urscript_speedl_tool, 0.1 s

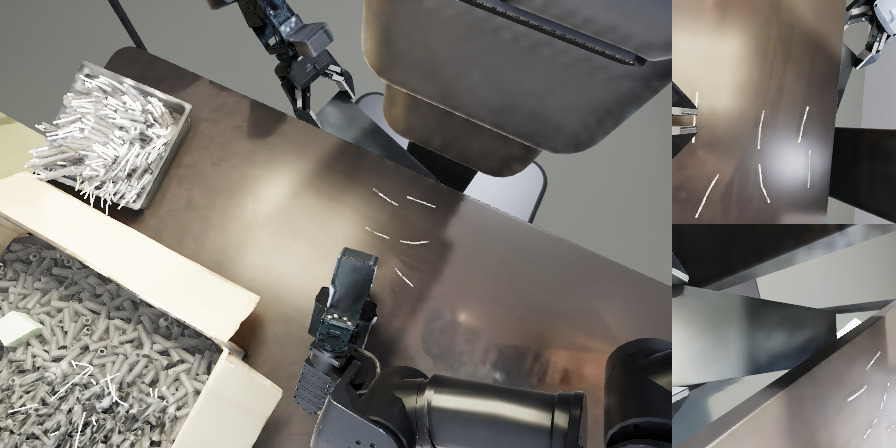R -4 900 455, 53 65 -54, -71 0 -71, 76. L 29 818 131, 21 75 62, 95 0 -32, 8. Camera 849, 0 96 26, 100 0 0

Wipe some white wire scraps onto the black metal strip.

speedl(in_tool([-0.004, -0.001, -0.003, 0.00, 0.00, 0.00]), a=5) # right
rq_move(173) # right
speedl(in_tool([0.000, 0.000, 0.000, 0.00, 0.00, 0.00]), a=5) # left
rq_move(238) # left
